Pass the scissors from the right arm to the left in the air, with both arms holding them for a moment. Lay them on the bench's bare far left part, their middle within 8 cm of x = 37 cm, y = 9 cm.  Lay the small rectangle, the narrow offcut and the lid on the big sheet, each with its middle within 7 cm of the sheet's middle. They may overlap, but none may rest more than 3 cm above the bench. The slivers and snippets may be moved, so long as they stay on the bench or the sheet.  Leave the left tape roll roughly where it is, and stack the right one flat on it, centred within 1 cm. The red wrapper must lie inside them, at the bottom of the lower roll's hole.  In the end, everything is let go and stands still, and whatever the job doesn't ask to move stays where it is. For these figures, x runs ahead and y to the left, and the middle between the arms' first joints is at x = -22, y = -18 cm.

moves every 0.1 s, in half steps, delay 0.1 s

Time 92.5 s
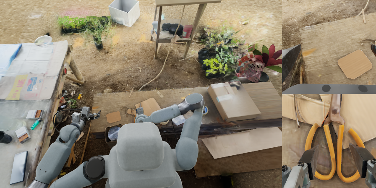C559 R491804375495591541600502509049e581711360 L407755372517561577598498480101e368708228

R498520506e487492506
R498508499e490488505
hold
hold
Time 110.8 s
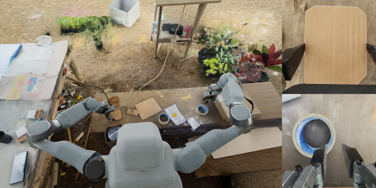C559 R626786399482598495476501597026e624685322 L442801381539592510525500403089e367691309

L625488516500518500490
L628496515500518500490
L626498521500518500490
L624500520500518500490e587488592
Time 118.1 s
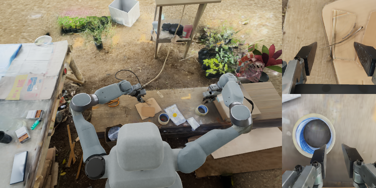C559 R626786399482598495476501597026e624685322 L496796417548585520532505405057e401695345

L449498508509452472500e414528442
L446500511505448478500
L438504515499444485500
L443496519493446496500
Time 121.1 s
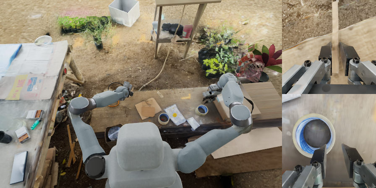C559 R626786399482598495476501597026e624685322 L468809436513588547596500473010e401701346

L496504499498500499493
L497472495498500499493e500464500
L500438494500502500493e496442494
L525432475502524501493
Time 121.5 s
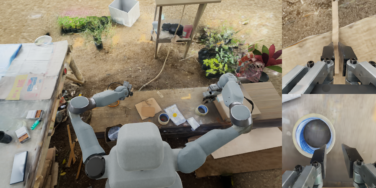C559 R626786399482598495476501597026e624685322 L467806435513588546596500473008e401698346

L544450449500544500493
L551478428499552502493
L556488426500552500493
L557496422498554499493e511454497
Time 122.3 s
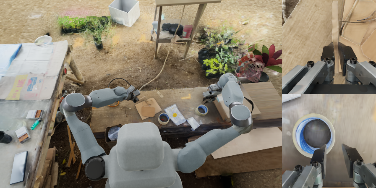C559 R626786399482598495476501597026e624685322 L490797410542588524549500413008e402681344

L555504430500554500493
L552514433500552500493
L547526442500546500493
L525538468500524500493
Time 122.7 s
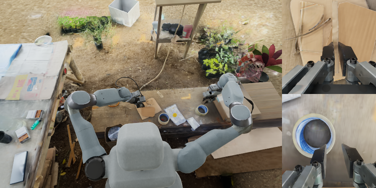C559 R626786399482598495476501597026e624685322 L502800396548588507513500401008e408681347

L504548493
L497532503
L499510502
hold
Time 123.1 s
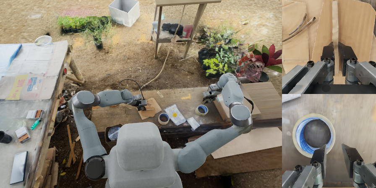C559 R626786399482598495476501597026e624686322 L503806395547588505511500401008e411684349

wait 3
R494528498500500500510 L501498503500500500514
R491554497500500500510 L499498502500500500514
R487570489497500501507 L485466499500500500511
R487574489 L472436497
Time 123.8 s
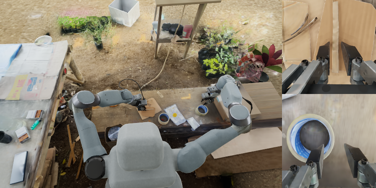C559 R624792399481598496476500597034e623687323 L502805395547588505511500401019e410683348

R490558492 L430428502
R494542492 L398436498
R497522497 L372446500e413472433
R501508498 L372450500e418480431
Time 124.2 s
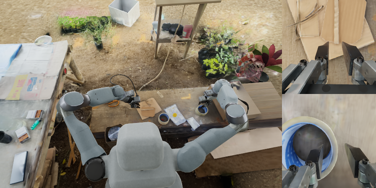C559 R622803398481598495476500597035e623690325 L483790396547588505510500401020e397674338

L392460500
L413468501
L454484499
L483496501
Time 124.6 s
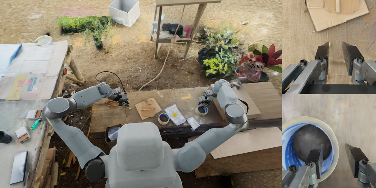C559 R622803398481598495476500597035e622690326 L465784396548588506511500401020e387671329

hold
L499502496
L499502496
L499502496
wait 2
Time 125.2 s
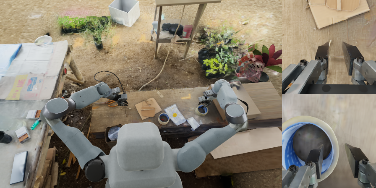C559 R622803398481598495476501597035e622690326 L465784396547588505511500401020e386671328

hold
hold
R500502500500500500465
R500502500500500500465
R500500500500500500477
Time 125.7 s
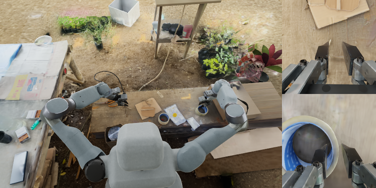C559 R622803398481598495476501597010e622690326 L465784396547588505511500401020e386671328

R500500500500500500491
R482472496500500500491
R466446493500500500491
R434430491
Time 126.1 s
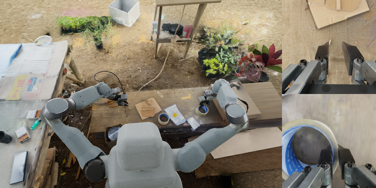C559 R620798397482598494476501597010e623688323 L465784396547588505511500401020e386671328

R417430483
R392446477
R380464475
R371480470
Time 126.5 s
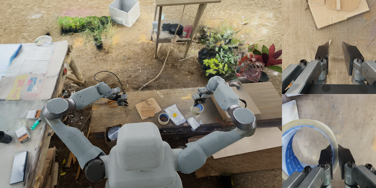C559 R601788393482598494477501597010e626684317 L465784396547588505511500401020e386671328

R371486470e505504491
R369490469e501506503
R367492469
R370498467
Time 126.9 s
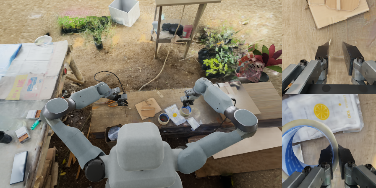C559 R576786388482598495478501598010e625683318 L465784396547588505511500401020e386671328

R367498469
R370500467
R372502466e474508546
R396504472e478514541
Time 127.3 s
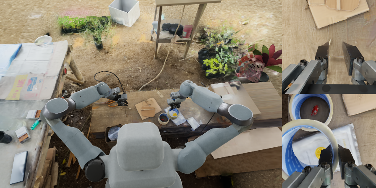C559 R550786383482598495478501597010e621681325 L465784396547588505511500401020e386671328

R413502477
R453500489
R483498494
hold
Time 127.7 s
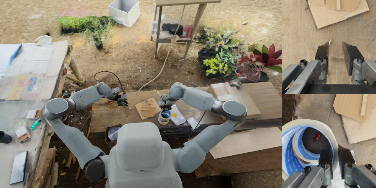C559 R540787380481598494476501597010e617682330 L465784396547588505511500401020e386671328

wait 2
R493512496
R489524494
R492526491
R497520495
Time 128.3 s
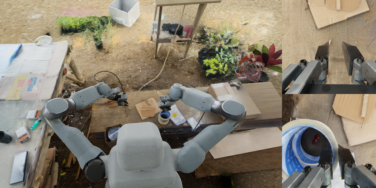C559 R538789380481598495476500597010e617683331 L465784396547588505511500401020e386671328

R499512496
R501506498
hold
hold
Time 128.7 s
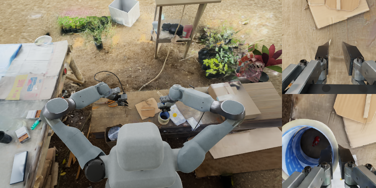C559 R538791379481598495476501597010e617684332 L465784396547588505511500401020e386671328

R501500498500500500525
R501500498500500500525
R504476499500500500520
R506450500500500500506
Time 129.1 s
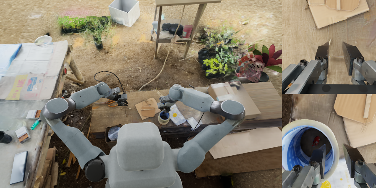C559 R538790379481598494476501597033e617683331 L465784396547588505511500401020e386671328

R515422507
R521410507
R525420508
R527434507
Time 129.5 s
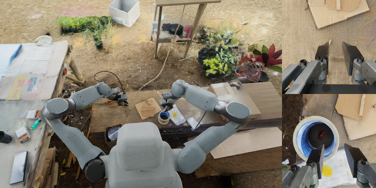C559 R542776379482598494476502597033e619679327 L465784396547588505511500401020e386671328

R517464506
R506486506
R501496503
hold
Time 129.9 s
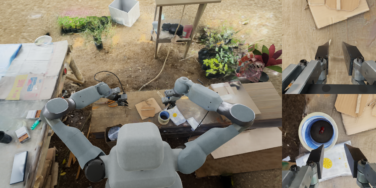C559 R544770379481598494476501597033e621678323 L465784396547588505511500401020e386671328

hold
hold
hold
hold
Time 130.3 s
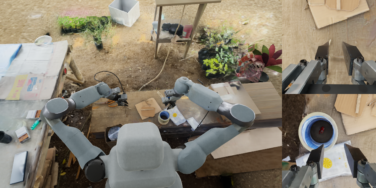C559 R544770379481598495476501597033e621678323 L465784396547588505511500401020e386671328

hold
hold
hold
hold
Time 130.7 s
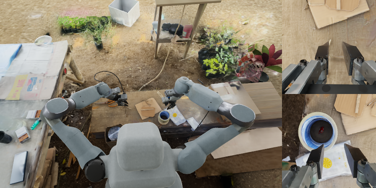C559 R544770380481598495476501597033e621678323 L465784396547588505511500401020e386671328

hold
hold
hold
hold
